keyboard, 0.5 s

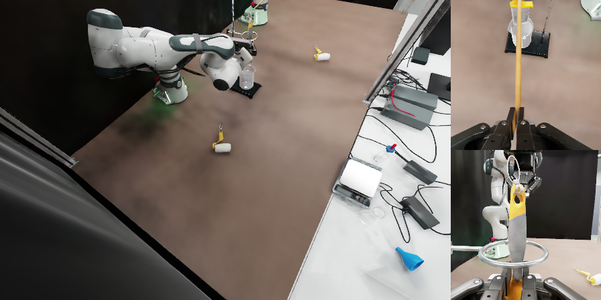R 88 574 1022, 40 0 92, 92 1 -40, 17. L 204 464 1288, -16 94 -29, -90 -2 43, 6. Camera 868, -5 84 54, 100 6 0

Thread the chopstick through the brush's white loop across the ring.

R> x17 L> a13 r2 s21 x6
